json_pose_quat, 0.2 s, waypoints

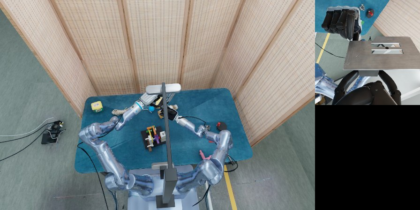R 452 -27 392, 10 25 96, 81 54 -22, 24, tips -30 99 110, -51 118 133, -52 87 95, -55 85 65, -70 83 53. L 445 -22 461, -24 -81 -53, 57 -56 60, 34, tips 22 99 117, 45 122 139, 38 76 82, 48 74 63, 62 70 51. Camera -181 36 1406, 54 -2 -84, -6 -100 -1
{"right": {"position": [0.452, -0.027, 0.392], "rotation": [0.879, -0.134, -0.012, -0.458], "gripper": 0.024, "thumb": [-0.030, 0.099, 0.110], "index": [-0.051, 0.118, 0.133], "middle": [-0.052, 0.087, 0.095], "ring": [-0.055, 0.085, 0.065], "little": [-0.070, 0.083, 0.053]}, "left": {"position": [0.445, -0.022, 0.461], "rotation": [0.418, 0.848, 0.212, -0.247], "gripper": 0.034, "thumb": [0.022, 0.099, 0.117], "index": [0.045, 0.122, 0.139], "middle": [0.038, 0.076, 0.082], "ring": [0.048, 0.074, 0.063], "little": [0.062, 0.070, 0.051]}}

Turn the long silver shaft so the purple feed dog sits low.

{"right": {"position": [0.453, -0.025, 0.397], "rotation": [0.879, -0.134, -0.013, -0.458], "gripper": 0.022, "thumb": [-0.030, 0.099, 0.109], "index": [-0.051, 0.117, 0.133]}, "left": {"gripper": 0.000, "thumb": [0.022, 0.099, 0.118]}}
